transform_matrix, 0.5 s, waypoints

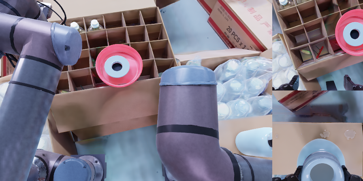R 99 -579 533, 7 0 -100, -9 100 0, 75. L 390 270 717, 0 4 -100, -16 -99 -4, 88. Camera 36 -1 1291, 36 -2 -93, -3 -100 1
right matrix: -0.993 -0.095 0.066 0.099 -0.095 0.995 0.002 -0.579 -0.066 -0.005 -0.998 0.533; gripper: 0.075
left matrix: 0.987 -0.163 -0.004 0.390 -0.162 -0.986 0.043 0.270 -0.011 -0.042 -0.999 0.717; gripper: 0.088

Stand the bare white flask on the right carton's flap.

right matrix: -0.993 -0.094 0.065 0.098 -0.094 0.996 0.007 -0.579 -0.066 0.001 -0.998 0.528; gripper: 0.065
left matrix: 0.987 -0.163 -0.003 0.390 -0.162 -0.986 0.043 0.270 -0.010 -0.042 -0.999 0.717
